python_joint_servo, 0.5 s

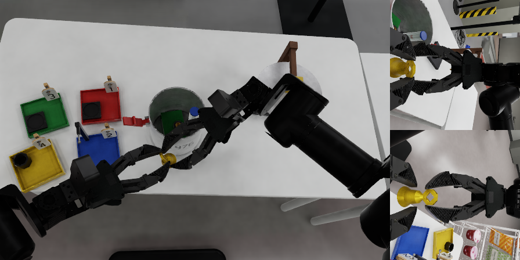R joints -56 -38 73 -81 -34 -2 77, 386 11 218, -44 75 -50, 86 51 0, 33. L joints 7 59 -27 -135 43 18 -9, 373 32 245, 49 -82 -30, -86 -51 -1, 25. Camera 168 21 962, 36 -9 -93, -2 -100 8
right.servo_j([-0.974, -0.661, 1.279, -1.422, -0.601, -0.038, 1.348])
right.gripper.move(0.033)
left.servo_j([0.127, 1.030, -0.477, -2.349, 0.756, 0.322, -0.151])
left.gripper.move(0.025)

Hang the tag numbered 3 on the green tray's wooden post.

right.servo_j([-1.004, -0.686, 1.254, -1.372, -0.626, -0.065, 1.426])
right.gripper.move(0.041)
left.servo_j([0.174, 1.047, -0.459, -2.366, 0.777, 0.314, -0.076])
left.gripper.move(0.000)
